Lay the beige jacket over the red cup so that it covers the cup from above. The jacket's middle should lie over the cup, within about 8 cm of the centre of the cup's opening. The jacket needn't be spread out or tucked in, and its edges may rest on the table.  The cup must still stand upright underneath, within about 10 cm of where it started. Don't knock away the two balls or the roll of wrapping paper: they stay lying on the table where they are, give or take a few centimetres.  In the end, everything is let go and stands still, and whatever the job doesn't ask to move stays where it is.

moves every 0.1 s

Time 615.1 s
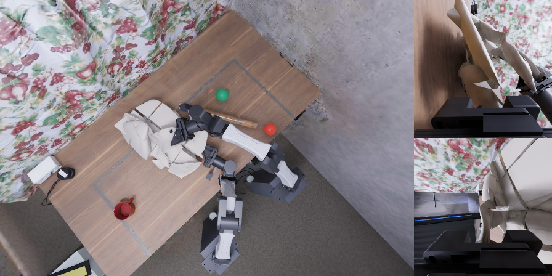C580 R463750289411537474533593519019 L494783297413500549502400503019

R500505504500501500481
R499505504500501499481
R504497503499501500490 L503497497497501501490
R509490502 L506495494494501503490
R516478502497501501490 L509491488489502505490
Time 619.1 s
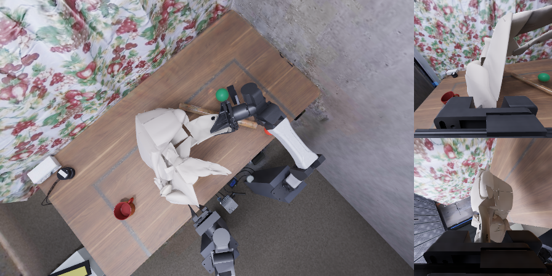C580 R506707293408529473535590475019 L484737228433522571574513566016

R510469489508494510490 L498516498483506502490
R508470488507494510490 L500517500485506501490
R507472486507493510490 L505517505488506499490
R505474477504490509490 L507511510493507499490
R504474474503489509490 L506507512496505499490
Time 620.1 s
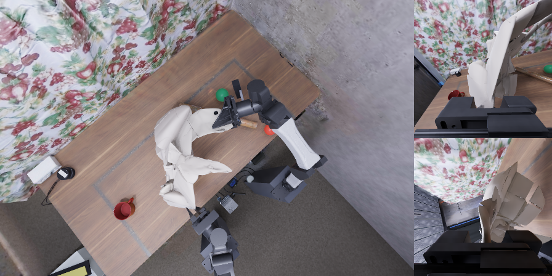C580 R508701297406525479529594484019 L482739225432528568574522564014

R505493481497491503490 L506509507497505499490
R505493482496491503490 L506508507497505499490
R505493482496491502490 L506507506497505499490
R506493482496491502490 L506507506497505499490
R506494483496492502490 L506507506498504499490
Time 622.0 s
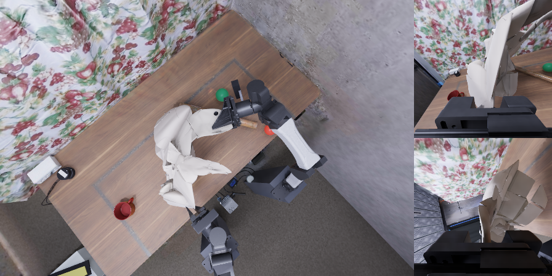C580 R508701296406525477529594484019 L482738225434530569575523562014

R508503484490494499490 L493493485483510504490
R509504484488495499490 L490491482479513506490
R510503484488496499490 L489490481477515506490
R510500484489496499490 L488489483476517507490
R510499485490497500490 L488490484476518507490
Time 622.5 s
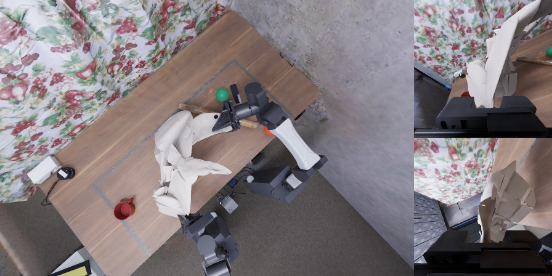C580 R508706294407526473533591474019 L474730217437539567577541548014

R510500486490497500490 L488491486476519507490
R510502486490498499490 L488492487476519507490
R509502488490498499490 L488494490476519507490
R509502488491498499490 L488495491476519507490
R509503488491498499490 L488497493476520507490
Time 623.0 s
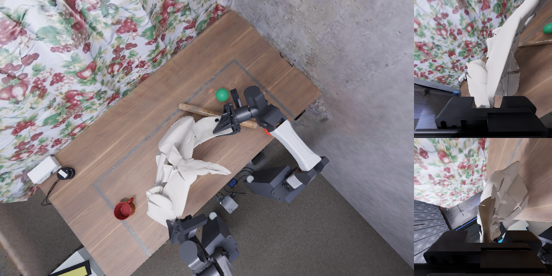C580 R509712293408527472536586464019 L465721214443549566578558524014

R510502488491498500490 L489497493477520507490
R510502488492498500490 L489497495477520508490
R509502489493499500490 L489498496478520508490
R508503490493499500490 L489498498478520508490
R508504490493499500490 L489499499478520508490
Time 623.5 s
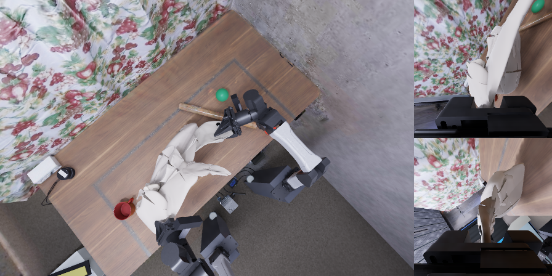C580 R510717291409528469540580455019 L456714214449556565571570495014

R507506491494499500490 L489499501479520508490
R506507491494500501490 L489500502479520508490
R506507492495500501490 L490501502480520508490
R506505493497500501490 L493503502481518508490
R506501495499500502490 L497505500484515506490
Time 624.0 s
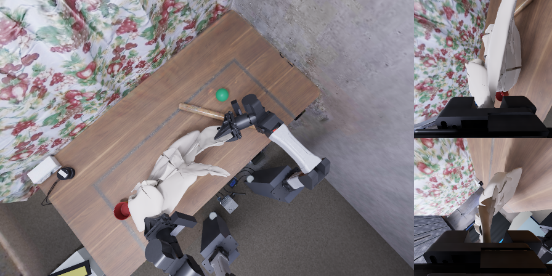C580 R511723289410529467543573447019 L448710217455562564557575468014

R506500495500500503490 L499505500486513505490
R506500495 L500505499488511504490
R505500495501499503490 L500505500490510503490
R505500496501499503490 L501506499491508502490
R505501497 L501506500491508502490
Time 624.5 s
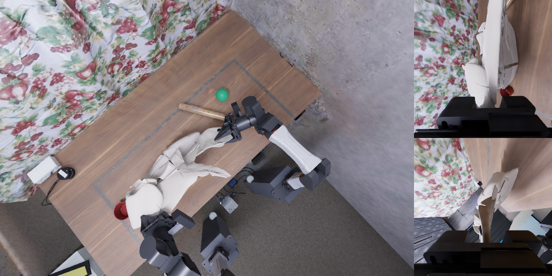C580 R511725288410529467543571445019 L446708219457564563548576456013

R505503496501499502490 L501505500491508502490
R505501496 L501506499492507502490
R505498497502499503490 L503506498494505500490
R505497497503500503490 L505508496495503499490
R505496498503500504490 L505508496496502498490
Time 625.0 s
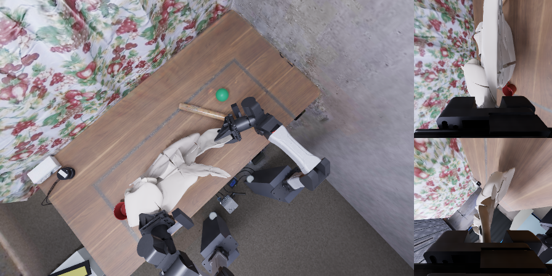C580 R511727288411530467544569443019 L445708220458565563542575449013

R505496498504499504490 L505508495496502498490
R505496498504499504490 L506508495496501498490
R504495498504499504490 L505507496497501497490
R504496499503499503490 L505506497498501498490
R503496500503499503490 L505505498
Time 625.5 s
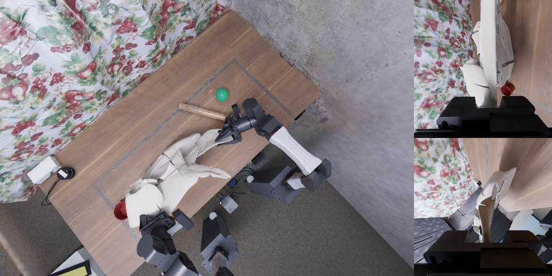C580 R512726287410529467543571444019 L445709219459567561542574447012

R502497500 L504504500
R502498500 L503503500
L503502500
L503500500
R500499498 L503498500
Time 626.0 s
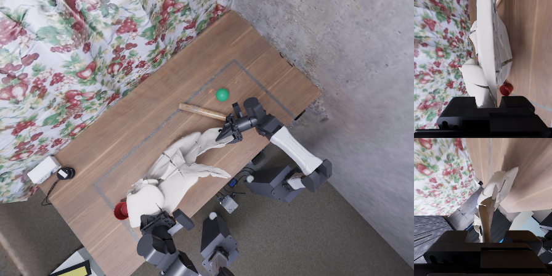C580 R512726288410528468542573446019 L445710219460569561543573446012

R500500498 L502498501
L502499501
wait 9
R500494500501500501490 L500495503503500501490
R500488501503501502490 L500489504505500503490
R498479503506501505490 L497481507510500506490
R496470506510501508490 L494474511514500509490
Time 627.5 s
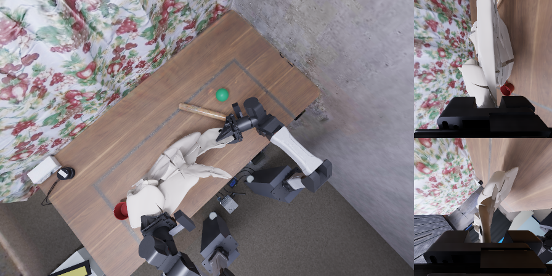C580 R512725287409527467541574447019 L446708218458566562541575448012

R491464513514502511490 L488469519519500512490
R487460519517503514490 L483465525523501514490
R480465526519503515490 L475468534524501514490
R473473532518503515490 L468472541524502514490
R467483535517503513490 L462477545523502514490
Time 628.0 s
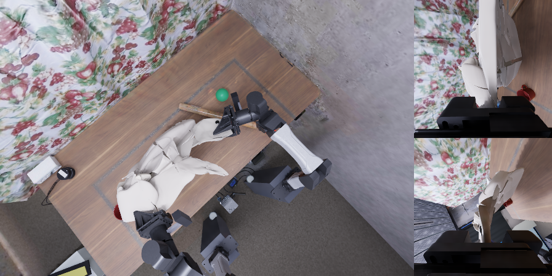C580 R508713294405519474528588461019 L440701225449545574530589466012

R464490536516503512490 L460479546523501514490
R472493526511503509490 L469479536518501512490
R471495524511503509490 L467478535518501512490
R469497524511502509490 L464478535519500513490
R471497521510502508490 L470479528516499512490
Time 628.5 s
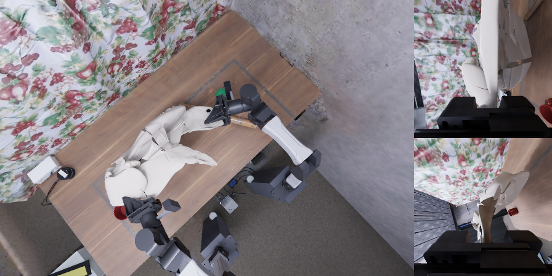C580 R499712304403512478518595473019 L430701237447528580521596481012

R468502522509502507490 L465484529516499511490
R465505521509502507490 L462485529516498512490
R470502517508501506490 L468483522514498511490
R468506516508501506490 L466485521514498511490
R468507513507501505490 L466485519514498510490
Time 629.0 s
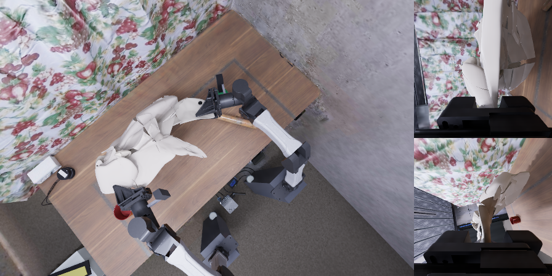C580 R492714311402508481513597479019 L421704245447518583515598489012

R469506512508501505490 L467483517514497510490
R469508509507500505490 L468486514512497509490
R472509506506500504490 L470486509511497509490
R474507503506499504490 L473483506510497509490
R476506501505499503490 L475481504510497509490
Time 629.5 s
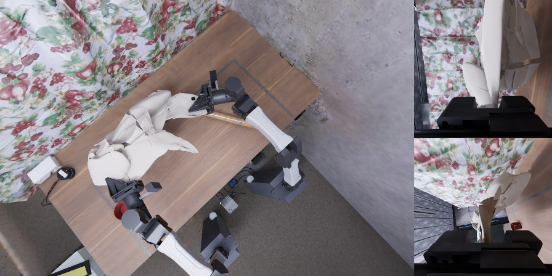C580 R484716316402506483509598483019 L412707252446510584511599496012

R479505500505499503490 L480479502510496508490
R481505499505499503490 L481477501509496508490
R481506498504499503490 L482477500509496508490
R480507497504499503490 L481478500509496508490
R480508497504498502490 L480478500508496508490
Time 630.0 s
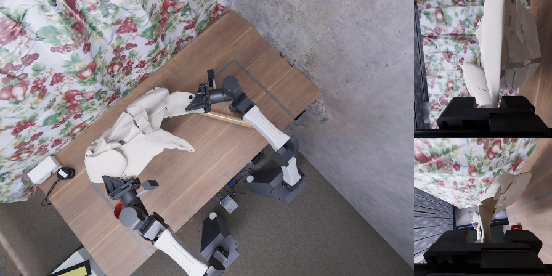C580 R481717318401505484507599485019 L409708254446507584510599499012

R480507497504498502490 L481477499508496508490
R483506496504498502490 L484475498508496507490
R485506495503498501490 L488473497508496507490
R487506494502498501490 L489472496507496507490
R487506494502498501490 L490472495507496508490
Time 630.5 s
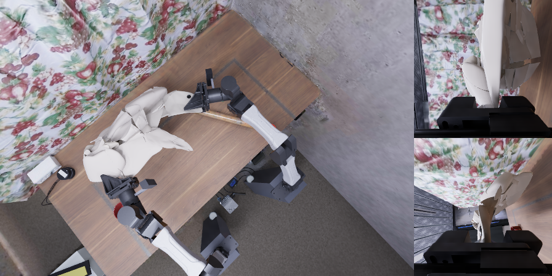C580 R480717318401504484506599486019 L407709255446506584510600500012

R487507494 L490473496507496508490
R487507495 L491476495507497507490
R489507496 L492481495505497505490
R493506497 L495486495504497504490
R497505499 L498489497503498502490
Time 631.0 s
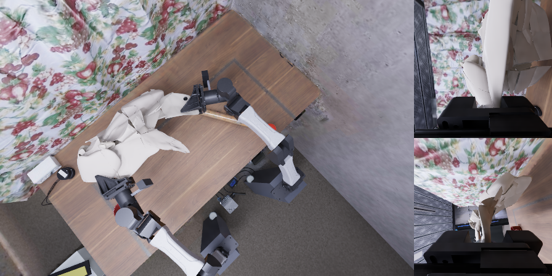C580 R477718316402503483506599488019 L404704254444500583505600504012

R500503502 L500493498
R501503503 L501496499
R501503503 L501496499
R501504503 L501497499
R501504503 L501497499
